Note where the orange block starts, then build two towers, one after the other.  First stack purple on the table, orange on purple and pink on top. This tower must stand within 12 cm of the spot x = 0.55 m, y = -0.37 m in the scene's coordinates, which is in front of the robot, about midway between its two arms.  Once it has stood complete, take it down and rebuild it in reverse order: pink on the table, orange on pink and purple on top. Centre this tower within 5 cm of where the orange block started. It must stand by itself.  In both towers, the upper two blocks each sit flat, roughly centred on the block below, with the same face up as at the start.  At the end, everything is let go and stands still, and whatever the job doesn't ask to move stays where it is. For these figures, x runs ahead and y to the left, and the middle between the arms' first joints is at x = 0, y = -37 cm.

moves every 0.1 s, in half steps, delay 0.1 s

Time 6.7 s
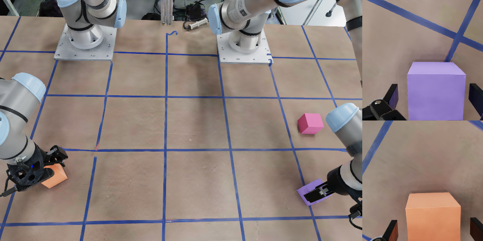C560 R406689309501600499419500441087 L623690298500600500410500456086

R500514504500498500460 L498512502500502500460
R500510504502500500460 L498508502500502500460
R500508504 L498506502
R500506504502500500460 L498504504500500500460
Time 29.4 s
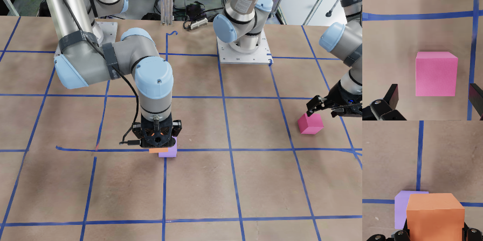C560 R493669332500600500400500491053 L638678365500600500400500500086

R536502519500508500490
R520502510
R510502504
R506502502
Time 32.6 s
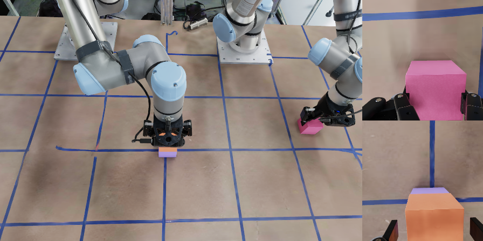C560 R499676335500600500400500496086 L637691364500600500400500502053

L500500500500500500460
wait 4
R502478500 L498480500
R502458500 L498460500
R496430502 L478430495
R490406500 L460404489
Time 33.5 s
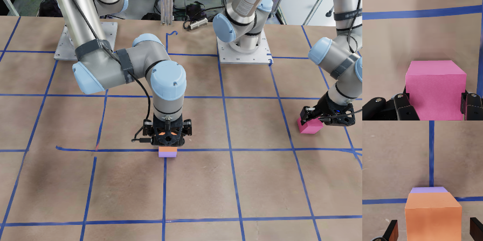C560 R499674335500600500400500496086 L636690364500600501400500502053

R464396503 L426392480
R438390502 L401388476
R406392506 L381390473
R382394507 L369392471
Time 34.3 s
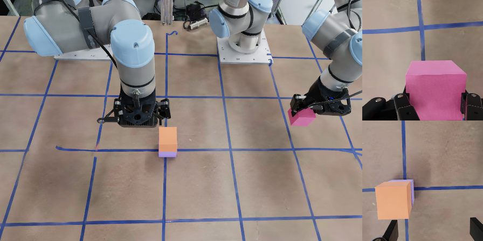C560 R480650336500600499400500496086 L613666359500600501400500502053

R350402512 L361396471
R350404512 L361396473
R350404512 L361396473
R350404512 L361396473
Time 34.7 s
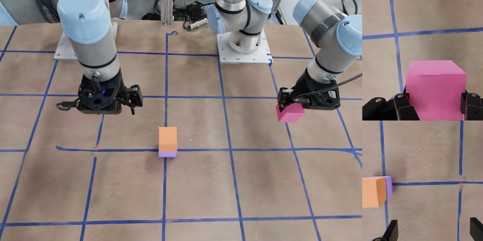C560 R461638337500600499400500496086 L596654356500600501400500502053

R360410511 L371404473
R372416509 L381412475
R408438506 L412434482
R440460505 L442456489
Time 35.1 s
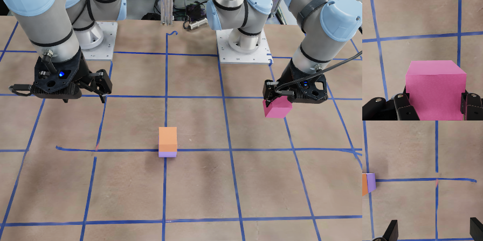C560 R444627338500600500400500496086 L580643352500600501400500502053

R468478503 L468474493
R484488502 L484486498
R494494500 L492492498
R498496500 L496496498
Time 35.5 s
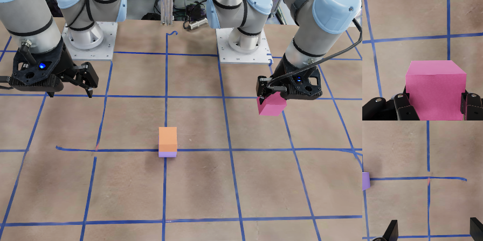C560 R439623339500600500400500496086 L575639351500600500400500502053

hold
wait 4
L486502492
L441508467
L372520435500496500490
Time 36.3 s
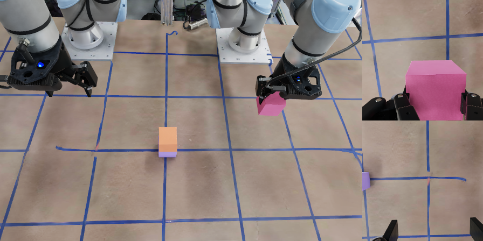C560 R438623339500600500400500496086 L574639351500600500400500502053

L288534409
L310532421
L252546422500494500490
L309536445
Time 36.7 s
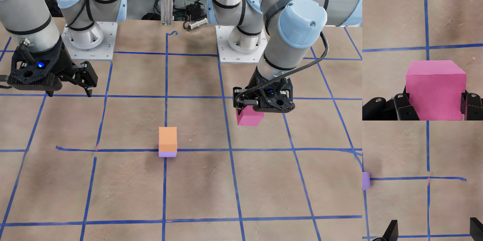C560 R439623339500600500400500496086 L555642342500600500400500500053

L255552452500494500490
L221564467500494500490
L270554480
L268558494
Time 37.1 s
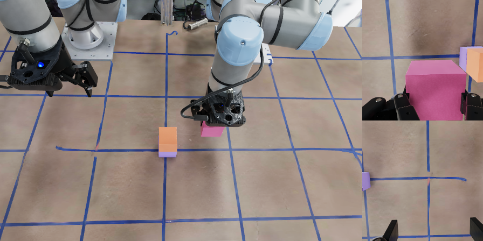C560 R439623339500600499400500496086 L527648335500600501400500498053

L314548505498496500490
L366536507
L414522506
L454512503
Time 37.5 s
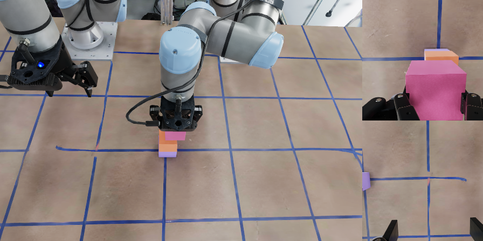C560 R439623339500600499400500496086 L504654335501600500400501496053

L476506501
L490504500
L494502500
hold
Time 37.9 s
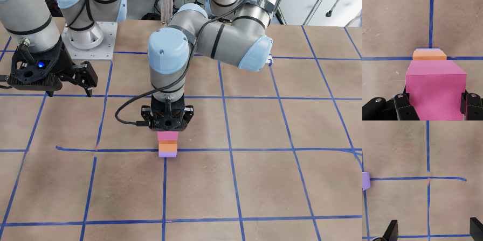C560 R439623339500600499400500496086 L499655335501600500400501496053

hold
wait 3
L504508500
L504518500
L506526500
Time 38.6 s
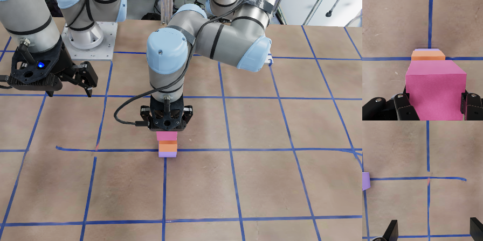C560 R439623339500600500400500496086 L499655335500600500400500496053

L508536500
L506536500
L506534500
L504528502
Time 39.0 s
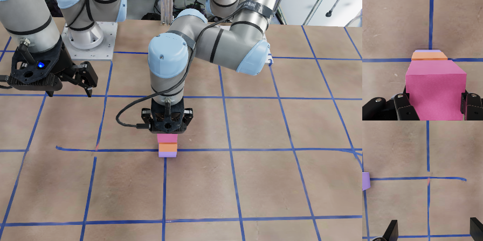C560 R439623339500600500400500496086 L499658335500600499400500496053

L504522502
L502514502502500500533
L502510502502500500533
L502506502502500500533
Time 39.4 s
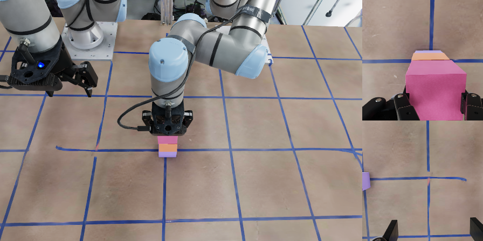C560 R439623339500600500400500496086 L500661335500600499400500496053

L502504502502500500533
L502504502500500500533
L502502500500500500519
L502502500500500500505
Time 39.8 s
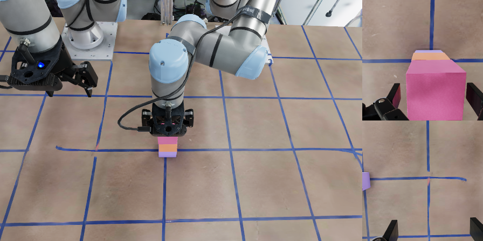C560 R439623339500600500400500496086 L500661335500600500400500496083

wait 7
L498478500
L498456500
L512418502
L524384503
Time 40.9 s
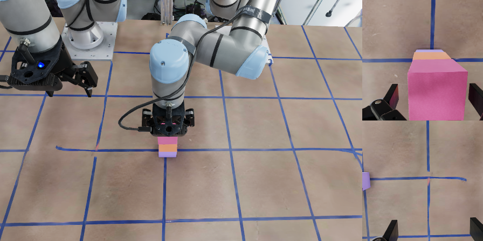C560 R439623339500600500400500496086 L500660335501600500400501496086

L562372510
L598370512
L628374517
L606406515
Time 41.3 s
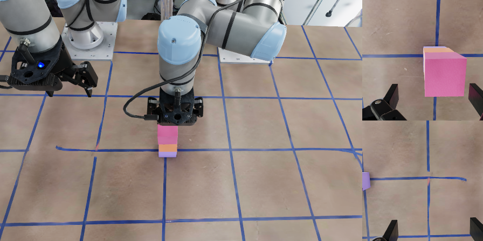C560 R439623339500600500400500496086 L506646336501600500400501496086

L618412519
L626412521
L639404523
L651398524
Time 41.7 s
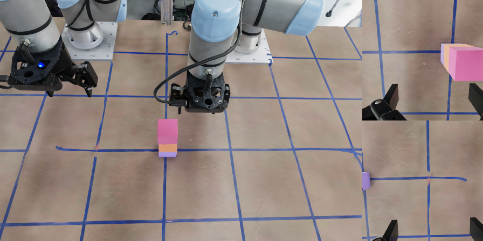C560 R439623339500600500400500496086 L521635338500600500400500496086

L620420521
L624418521
L628416521
L641406524
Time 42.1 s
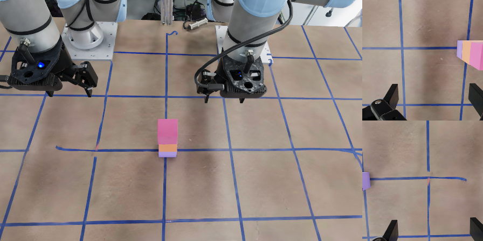C560 R439623339500600500400500496086 L537624340500600500400500496086

L640406521
L634406521
L598430516
L566452512
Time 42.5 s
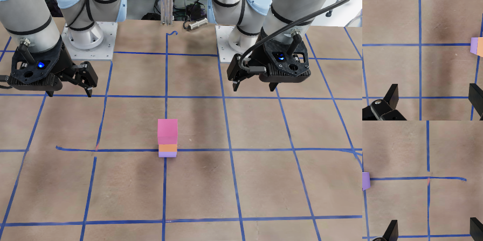C560 R439623339500600500400500496086 L553614343500600500400500496086

L536472507
L518484502
L508490502
L504494500
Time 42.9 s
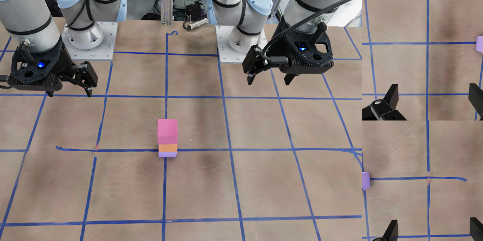C560 R439623339500600500400500496086 L559610344500600500400500496086

L502494500
hold
hold
hold
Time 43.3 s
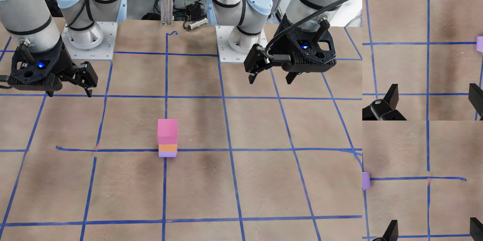C560 R439623339500600500400500496086 L560609344500600500400500496086

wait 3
R522508493
R587532474
R677568458
R773608455
R739596464
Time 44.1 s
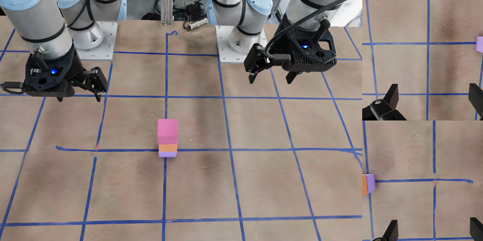C560 R448626336500600500400500496086 L560609344500600500400500496086

R783616483
R710588497
R724596514
R694584521
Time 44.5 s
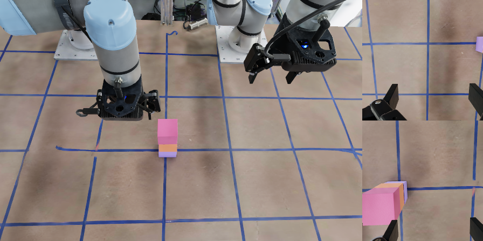C560 R478639333500600500400500496086 L560609344500600500400500496086

R644564520
R596542514
R554524509
R528512505
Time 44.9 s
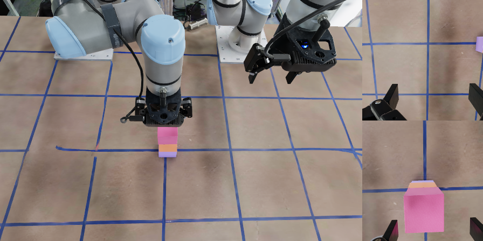C560 R497647335500600500400500496086 L560609344500600500400500496086

R514506502
R506502500
hold
hold
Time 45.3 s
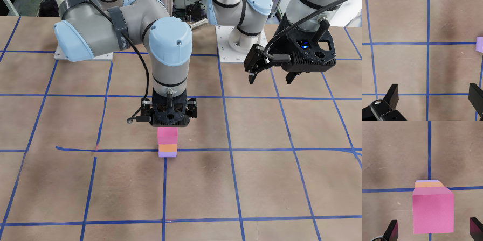C560 R499648335500600500400500496086 L560609344500600500400500496086

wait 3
R498510500
R496522498500502500500
R494532498
R494540498
R494544500
